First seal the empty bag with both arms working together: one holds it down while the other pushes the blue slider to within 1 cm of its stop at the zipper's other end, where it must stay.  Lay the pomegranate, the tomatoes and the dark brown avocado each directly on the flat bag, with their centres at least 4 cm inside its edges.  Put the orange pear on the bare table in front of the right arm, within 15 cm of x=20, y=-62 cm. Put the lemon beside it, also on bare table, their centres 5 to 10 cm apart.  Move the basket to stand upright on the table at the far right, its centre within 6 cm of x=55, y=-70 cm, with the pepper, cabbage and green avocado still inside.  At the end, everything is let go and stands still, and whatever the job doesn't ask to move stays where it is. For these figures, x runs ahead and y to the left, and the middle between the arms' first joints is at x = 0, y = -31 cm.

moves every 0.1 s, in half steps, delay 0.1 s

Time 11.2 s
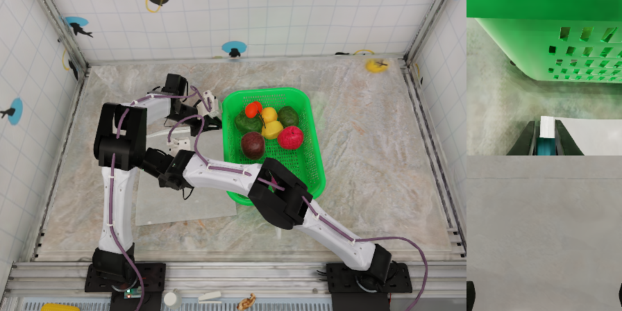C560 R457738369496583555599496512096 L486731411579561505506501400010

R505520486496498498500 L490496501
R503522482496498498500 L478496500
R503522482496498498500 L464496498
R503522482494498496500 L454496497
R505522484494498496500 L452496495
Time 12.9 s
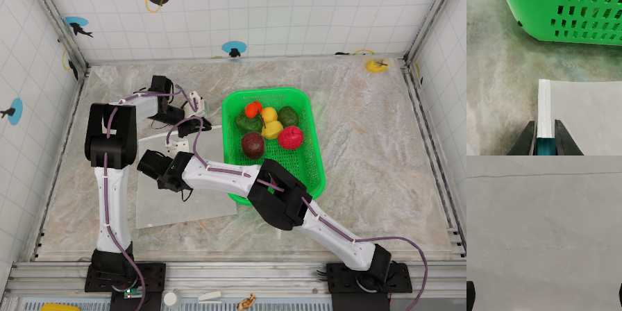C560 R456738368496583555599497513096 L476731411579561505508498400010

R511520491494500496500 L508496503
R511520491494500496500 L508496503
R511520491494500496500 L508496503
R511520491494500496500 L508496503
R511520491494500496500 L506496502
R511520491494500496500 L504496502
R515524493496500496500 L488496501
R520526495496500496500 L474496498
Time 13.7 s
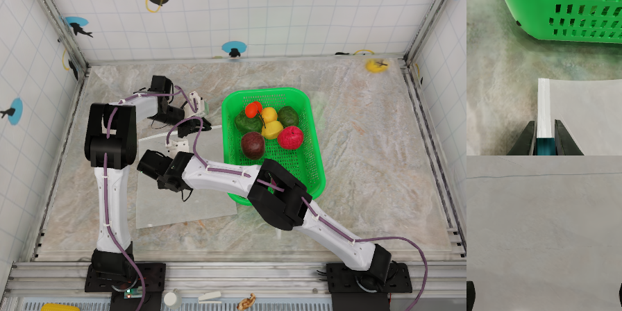C560 R456738368496583555599497513096 L476731411579561505507499400010

R520526493494500496500 L446496494
R516522495494500498500 L420496491
R519524493492500495500 L397496487498498498491
R519526493492500495500 L381496486
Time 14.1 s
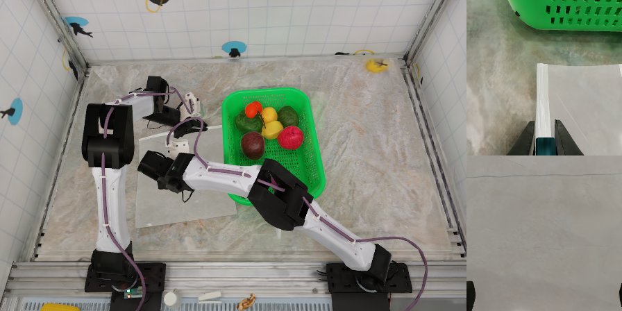C560 R456738368495582556599497514096 L471731410579561505505501400010

R520524495492502495500 L373496485
R520524495492502495500 L371496485500496500491
R522524496492502495500 L377496488
R522526494492502495500 L384496490
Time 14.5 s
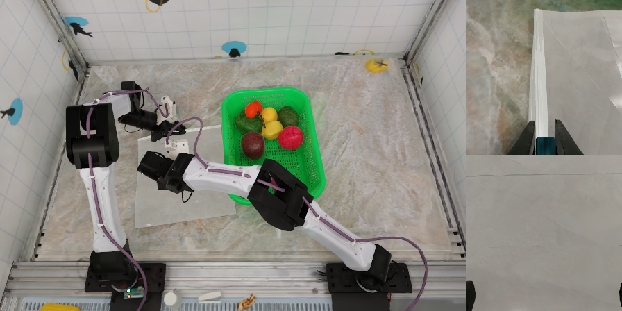C560 R456738368494582557599497514096 L454730407579561506506502400010

R520524493492502495500 L388500492496494498491
R520522495492504495500 L386508494496494498491
R522524494490502495500 L400514495494494498491
R522526494490502493500 L412512498494494498491
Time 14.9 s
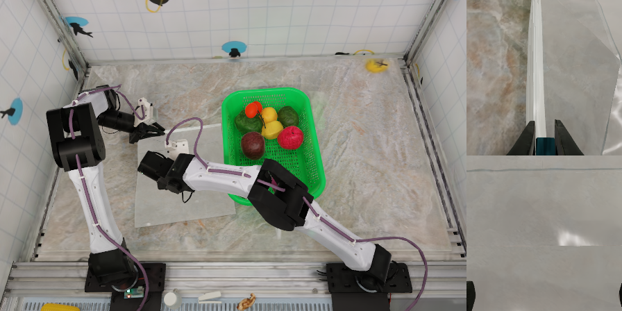C560 R456738368494582557599497514096 L438729405579561506506503400010

R523526492490502493500 L432510501496494498491
R523526492490502493500 L444510502494494498491
R523526492490504493500 L462512501492492495491
R523526492490502493500 L474514502490492495491
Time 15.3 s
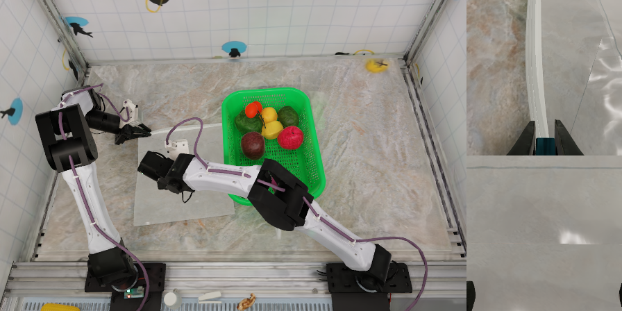C560 R456738368494582557599497514096 L429728404578562507504506400010

R523526492490502493500 L484514503488490495491
R523526492490502493500 L488514503488490495491
R523526492490504493500 L488516501486490495491
R523526492490502495500 L490516501486490493491
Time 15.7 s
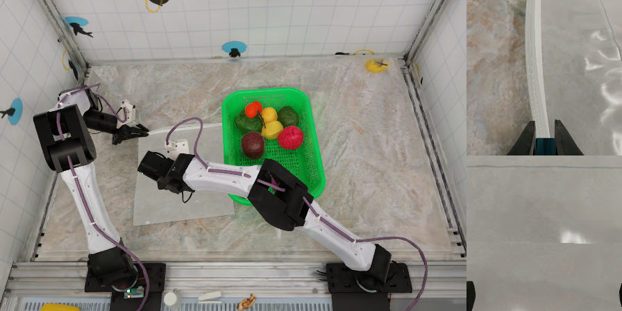C560 R456738368494582557599497514096 L427728404578562507504507400010

R523526492490502495500 L490514501488490493491
R523526492490504493500 L494506502490490495491
R520524493490504495500 L498498500492492495491
R522526494490504493500 L500496500492494495491
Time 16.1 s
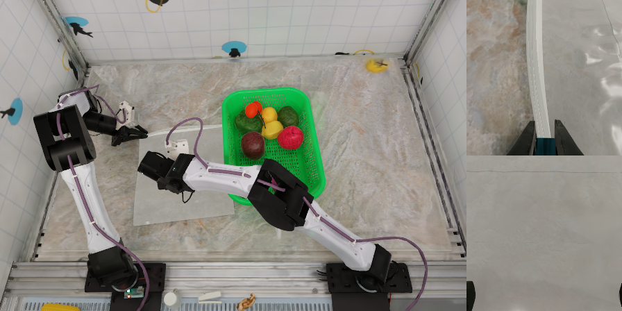C560 R456738368494582557599497514096 L426730404578562507506504400010

R523526492490504493500 L502496502494494496491
R522526494490504493500 L502496502496496496491
R523526492490504493500
R523526492490504495500
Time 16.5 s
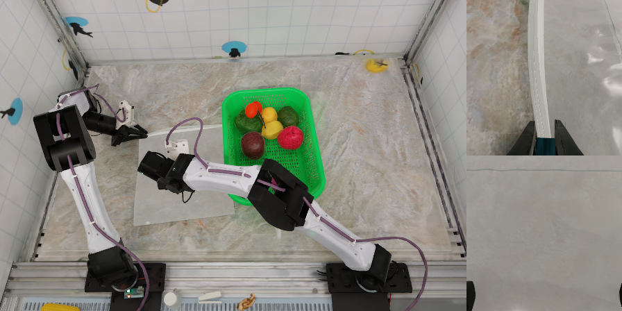C560 R456738368494582557599497514096 L426730404578562507507502400010

R523526492490502495500
R523526492490502493500 L502496502
R523526492490504493500 L502496502
R523526492490504493500 L502496502
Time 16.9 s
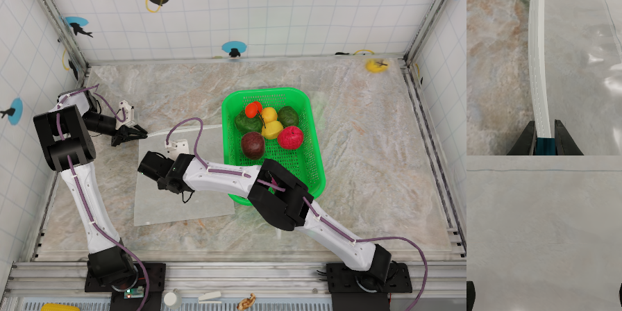C560 R456738368494582557599497514096 L426731404578562507508501400010

R522526494490504495500 L502496502502500498525
R522526494490504493500 L502496502502500498525
R523526492490502493500 L502498502502502500519
R523526492490504493500 L506506494502506502500
R523526492490504495500 L511510493502508504500
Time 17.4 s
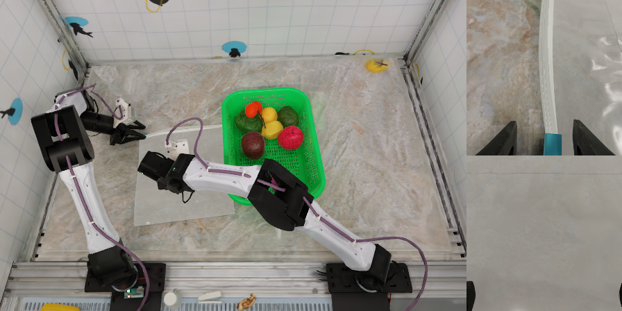C560 R456738368494582557599497514096 L424729405580559510512501401034

R523526492490504493500 L509510493502508504500
R523526492490504493500 L507510492500506504500
R512512499490502495500 L505510492500506504500
R504500504490504495500 L505510492
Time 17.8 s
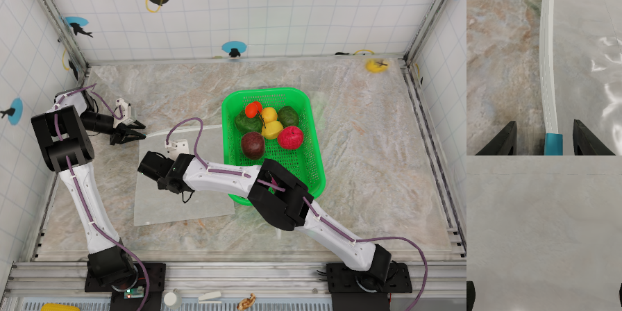C560 R456738368494582557599497514096 L424729405580559510511501401034

R501470508490504495500 L505492492
R501440512492502495500 L505476492
R511390511498502500500 L501454490496496502500
R517342511508502507500 L495434488494492502500
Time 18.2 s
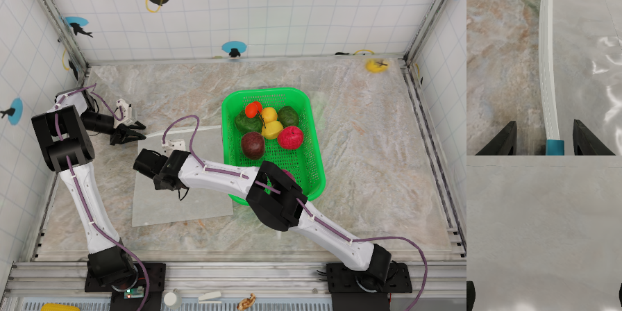C560 R455738365497586551599495515096 L425729405579560509510502400034

R519302513521504521500 L487426483490470505500
R515264517532504536500 L479418479485448509500
R506258524537506543500 L469418480483432515500
R490270531539506547500 L454424501489422519500
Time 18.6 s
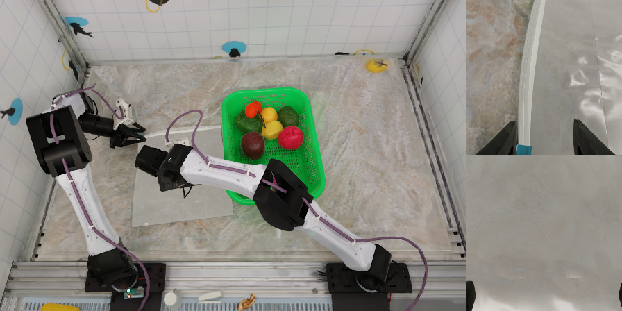C560 R461729361500589546598492516096 L426724400578562512520493402034

R482322535535506540500 L441436508489414521500
R486370535532506530500 L439446508487412519500
R485388537530506528500 L437446508487410519500
R481382541530506528500 L435444510489408521500
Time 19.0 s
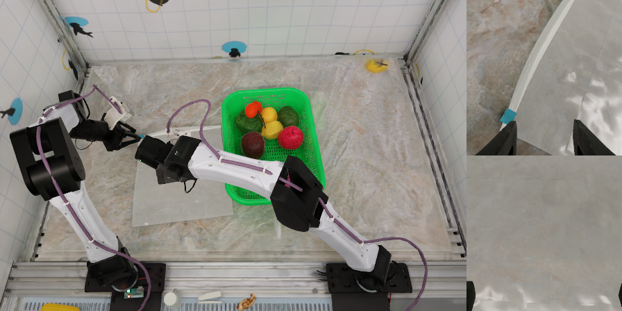C560 R462718360495587549599497516096 L422717396564571530554487417034

R479376543530508530500 L433442505491408521500
R477372543532506532500 L436440504491408521500
R477372543530506530500 L436440502491408521500
R481382537528506528500 L440440498491408519500
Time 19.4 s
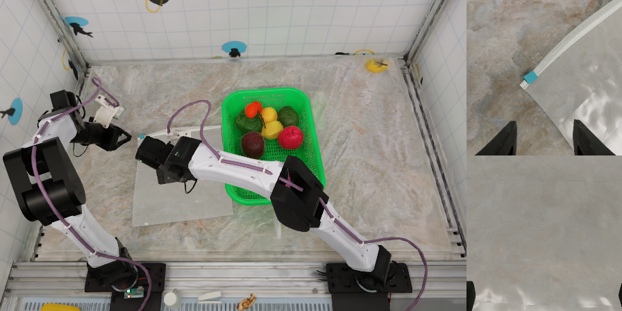C560 R461717361493586551599499516096 L414713394541581542583486446034

R488408529521506521500 L444442492491408519500
R497446520513504513500 L443442486491408521500
R499482512506502504500 L443446482491412519500
R500506504 L445448478491416519500
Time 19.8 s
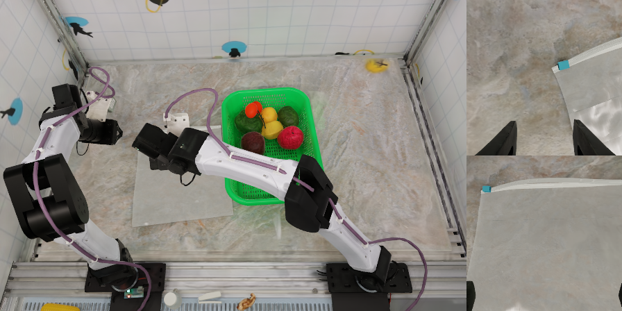C560 R458703365484579560599509514096 L408708392516588545598491482034

R502512500 L453448485497432516500
R502512500 L458442493503446516500
R502512498 L466442500509462513500
R502512498 L474444506513474511500
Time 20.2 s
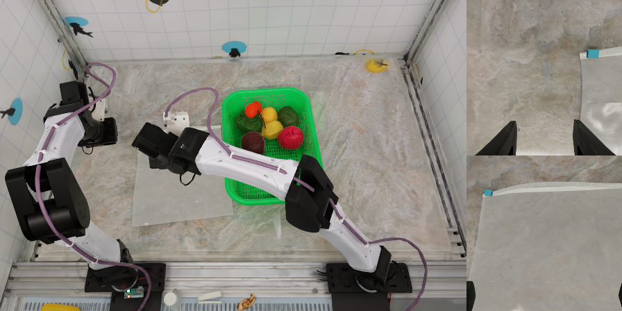C560 R458702366484578561599509514096 L404708388501593538599496510034

R502512500 L479446509515482509500
R502510500 L481446513517488509500
R502510498 L483444513517490509500
R502510498 L485444515517490509500
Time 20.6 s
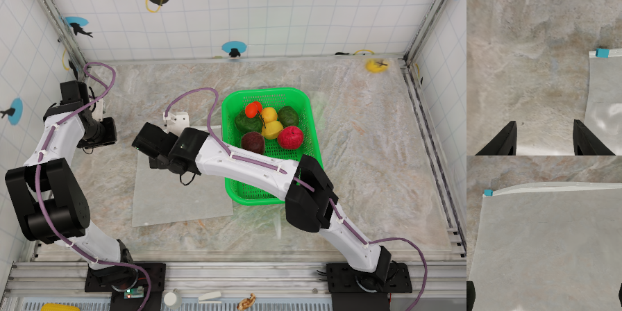C560 R458702366484578561599509514096 L403708387498593536599497515034

R502510500 L487450515518492507500
R502510500 L491470509512494505500
R502510498 L496490506504498502500
R502510498 L498500506
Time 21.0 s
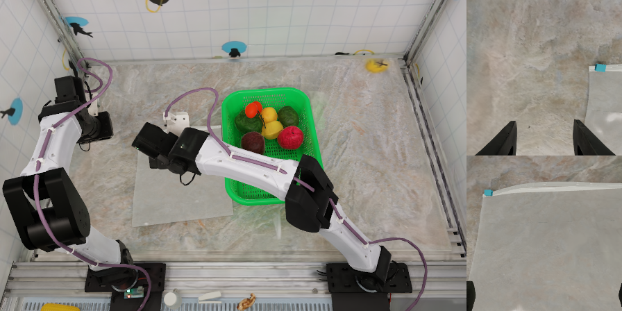C560 R458702366484578561599509514096 L401701388493590542598499518034

R500510500 L500502506
R500510498 L500502506
R500510498 L500504504
R500508498 L500504504
R502508500 L500504504
R502508500 L500504504
R500508500 L500504504
R500508498 L500504504
R500508498 L500504504
R500506498 L500504502
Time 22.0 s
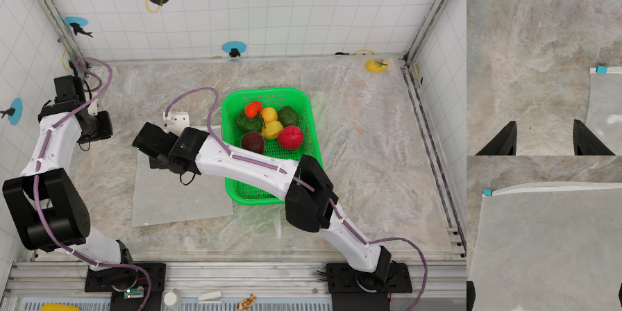C560 R458703366484578560599509514096 L401700389492590543598499519034

R500506498
R502504498
hold
hold
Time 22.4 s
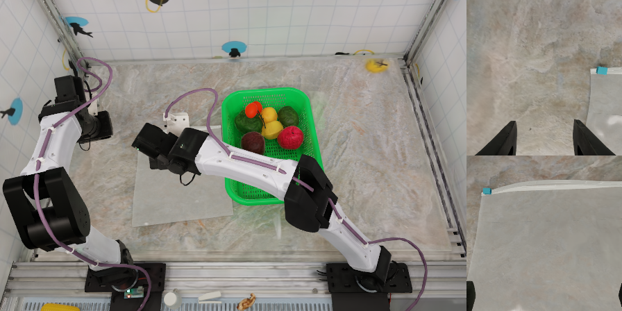C560 R458703366485578560599509514096 L401701389492590543598499519034

hold
R515500511498502500479
R529500522496504500479
R565494553494510504489
R593482577491514507500
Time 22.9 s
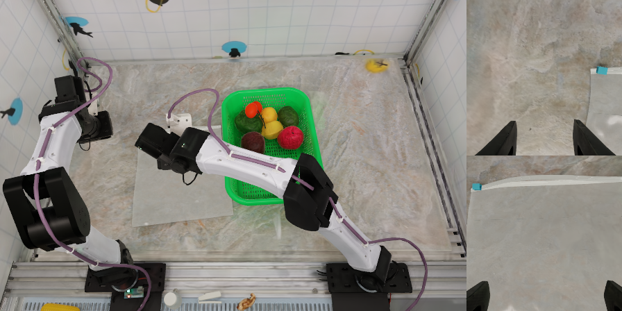C560 R461707367488581558599506512076 L401701389492590543598499519034

R612460596491516513500
R609428604495516522500
R601416603498514526500
R604428597497512522500
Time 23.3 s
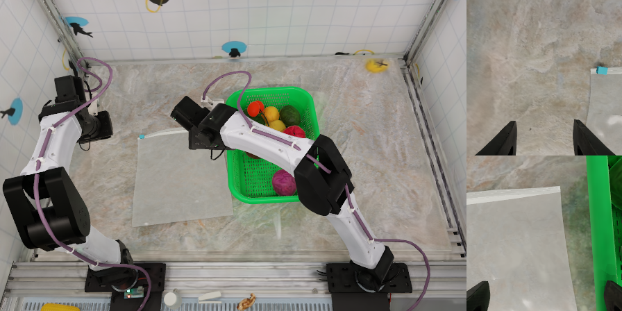C560 R481711382497586550600504499076 L401701389492590543598499519034

R596442587495508520500
R587450576495506516500
R557448550497502514500
R530444530501498512500
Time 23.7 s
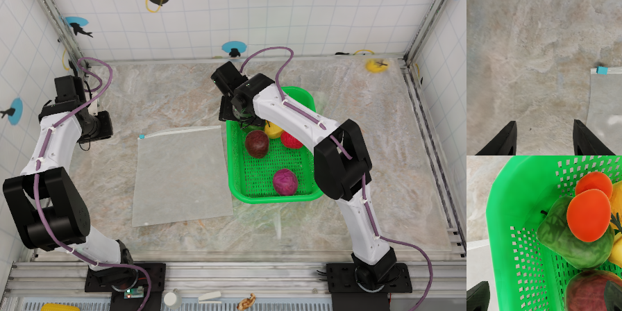C560 R500709398498589545599509488076 L401701389492590543598499519034

R503450512503496510500
R490458499503494508500
R486462495504494506500
R486462495504494506500
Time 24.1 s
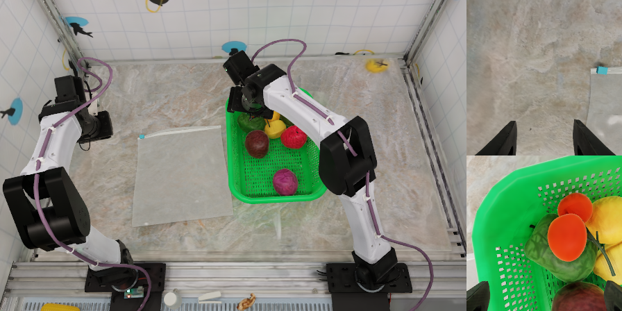C560 R503707401496590544598511487076 L401701389492590543598499519034

R486460497506496506500
R488460499506496506500
R490466499506498506500
R496474498
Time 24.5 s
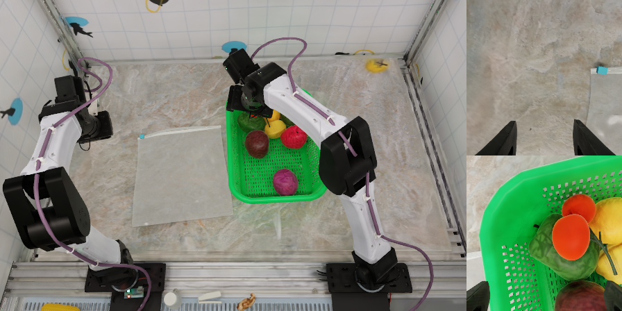C560 R503705401494589544598513488076 L401701389492590543598499519034

R498480496
R498480498
R498480498
R500484498
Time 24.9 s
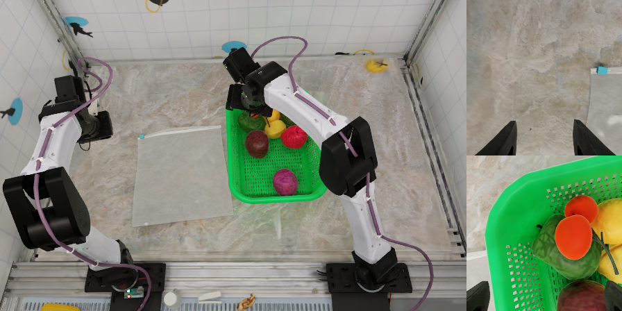C560 R502704401493589545598514488076 L401701389492590543598499519034

R498490500
R498496500
hold
hold
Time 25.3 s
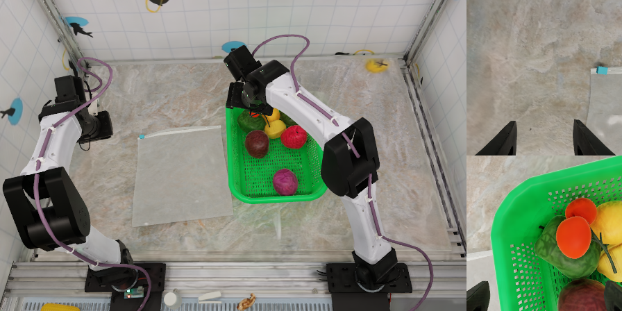C560 R502702401492589546598515489076 L401701389492590543598499519034

hold
R510512505500500498492
R521522511500500498492
R535542522
R542560533
R533562546
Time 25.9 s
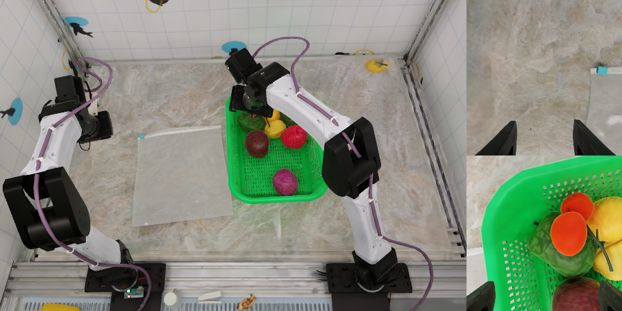C560 R504706400493590544599512489068 L401701389492590543598499519034

R517556551506502504500
R499552550508502505500
R491568543
R495582538
